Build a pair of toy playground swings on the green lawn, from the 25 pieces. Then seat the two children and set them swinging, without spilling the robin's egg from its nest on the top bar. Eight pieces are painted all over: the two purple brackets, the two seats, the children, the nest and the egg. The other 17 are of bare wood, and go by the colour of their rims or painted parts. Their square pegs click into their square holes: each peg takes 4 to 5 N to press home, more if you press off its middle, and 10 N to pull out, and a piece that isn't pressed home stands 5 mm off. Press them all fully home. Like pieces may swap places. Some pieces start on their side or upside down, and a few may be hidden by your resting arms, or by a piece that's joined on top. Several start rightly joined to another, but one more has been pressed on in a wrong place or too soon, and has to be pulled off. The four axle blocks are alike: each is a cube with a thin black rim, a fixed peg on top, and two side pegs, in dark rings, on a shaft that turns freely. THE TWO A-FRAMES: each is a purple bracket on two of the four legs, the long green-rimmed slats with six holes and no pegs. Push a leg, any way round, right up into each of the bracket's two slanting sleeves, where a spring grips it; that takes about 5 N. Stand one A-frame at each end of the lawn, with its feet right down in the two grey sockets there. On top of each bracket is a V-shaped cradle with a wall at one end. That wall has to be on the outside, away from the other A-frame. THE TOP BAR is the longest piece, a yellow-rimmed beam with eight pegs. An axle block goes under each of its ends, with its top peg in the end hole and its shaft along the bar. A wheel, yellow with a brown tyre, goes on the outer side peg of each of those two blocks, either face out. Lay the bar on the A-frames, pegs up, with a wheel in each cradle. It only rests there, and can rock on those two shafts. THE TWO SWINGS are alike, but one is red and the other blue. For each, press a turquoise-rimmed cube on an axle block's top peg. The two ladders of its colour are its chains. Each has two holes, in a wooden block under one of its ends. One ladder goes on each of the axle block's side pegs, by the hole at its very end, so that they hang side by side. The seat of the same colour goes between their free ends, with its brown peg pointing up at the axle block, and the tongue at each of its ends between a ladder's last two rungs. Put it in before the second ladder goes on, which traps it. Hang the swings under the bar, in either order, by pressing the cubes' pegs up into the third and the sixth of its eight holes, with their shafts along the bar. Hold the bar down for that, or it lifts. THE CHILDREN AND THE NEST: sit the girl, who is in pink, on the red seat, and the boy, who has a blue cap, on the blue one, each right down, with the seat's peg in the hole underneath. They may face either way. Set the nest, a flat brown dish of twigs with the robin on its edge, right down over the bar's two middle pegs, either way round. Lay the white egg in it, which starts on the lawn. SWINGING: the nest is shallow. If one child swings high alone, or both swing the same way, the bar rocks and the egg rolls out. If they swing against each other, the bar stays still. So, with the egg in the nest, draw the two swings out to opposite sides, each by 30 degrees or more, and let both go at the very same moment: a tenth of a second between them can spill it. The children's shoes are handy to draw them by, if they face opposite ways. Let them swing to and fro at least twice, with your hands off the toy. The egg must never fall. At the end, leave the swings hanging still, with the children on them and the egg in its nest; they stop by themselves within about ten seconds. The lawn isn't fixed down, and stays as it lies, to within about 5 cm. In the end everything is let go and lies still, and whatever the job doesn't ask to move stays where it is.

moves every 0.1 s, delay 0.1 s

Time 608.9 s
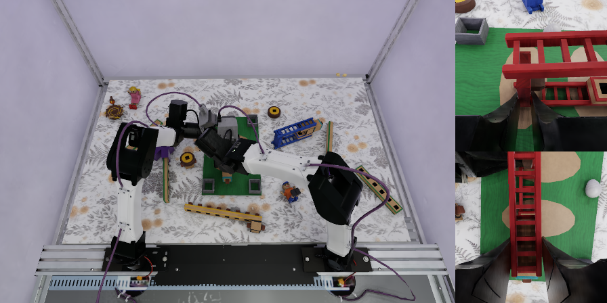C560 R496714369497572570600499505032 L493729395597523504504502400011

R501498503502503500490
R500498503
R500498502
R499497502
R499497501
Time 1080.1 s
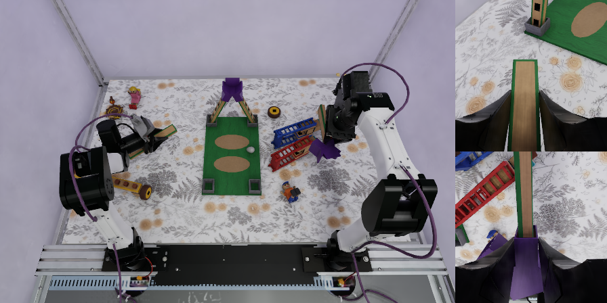C560 R574693371495593535599509492025 L442716391579518559554523419031

R476474491496487503490 L527470479517514503490
R475478490496488504490 L527470479517513503490
R473481489495487504490 L529471477517514503490
R466478490495485505490 L535471470517515503490
R472481494498487504490 L528473478515513503490
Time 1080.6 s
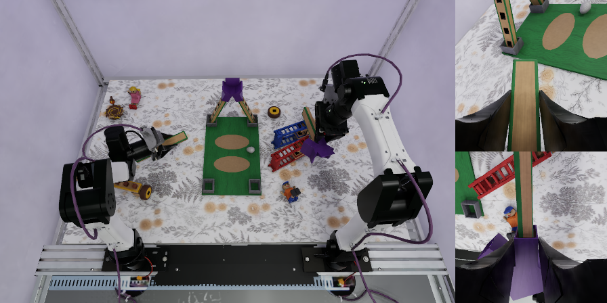C560 R563687367485596524599514504025 L453712381586514548541535416031

R472486492497487505490 L527474478515513502490
R472490491496487506490 L528476477515513503490
R466491491496485507490 L534478470515515503490
R472491494498488506490 L528478476513512502490
R471494493498487506490 L526479476513512502490
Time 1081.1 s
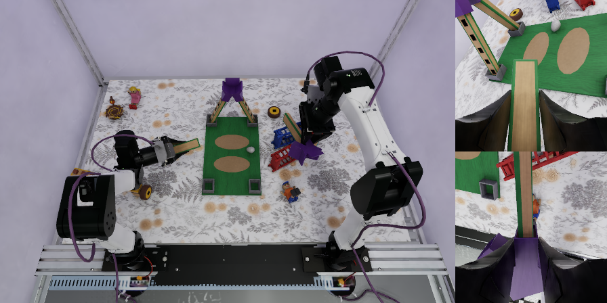C560 R552686363477597512597521514025 L465707372592512537527549417031

R470497493498487507490 L527482475511512502490
R464501492497485508490 L533482470512514502490
R471500495498487507490 L527484476510511502490
R471504495498487507490 L525485478510510502490
R471508494497487508490 L525486478510509502490
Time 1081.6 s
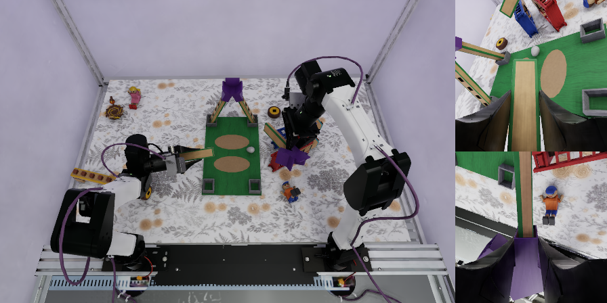C560 R543689360470596501593529523025 L475704363596511524513559420031

R466513492496485509490 L531485474512511503490
R472511494498487508490 L524487479510509502490
R472517496497487508490 L524486482510508502490
R471521497497486509490 L526488483510508503490
R468525496497485510490 L530486481511510503490
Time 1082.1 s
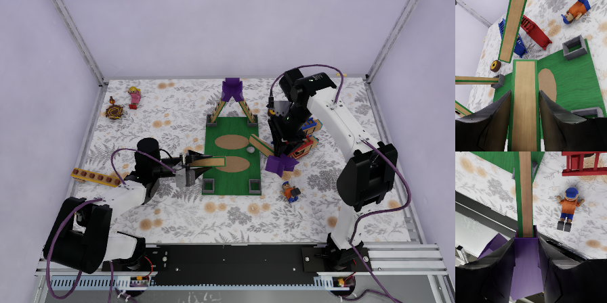C560 R534695356466593489588536530025 L485702354598513513501567426031

R474519497498488509490 L523485486510508502490
R480513499500490508490 L519482494511506501490
R485507502502492508490 L519479500512505500490
R486507501502492507490 L522476499512506500490
R487508499501492506490 L522477499511506499490
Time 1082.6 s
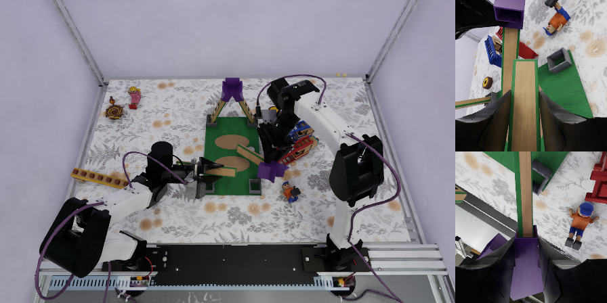C560 R528703355462591481583542535025 L494703347599517502489572432031

R487507499501493506490 L518480501509505499490
R489504499501494505490 L513482503507503499490
R491501500502495505490 L512482504506502499490
R493499500502495505490 L513480505506501498490
R494498500502495505490 L514481505505500498490
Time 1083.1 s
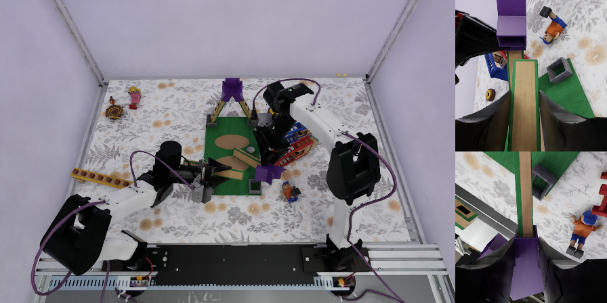C560 R526706355462590479582544537025 L498702345598519498484575436031

R494497500502496504490 L514481505504500497490
R494497500502496504490 L513479506504500497490
R495497500502496504490 L510477507505500496490
R495497500502496504490 L509475508505500495490
R494497500502496504490 L507476508505500495490
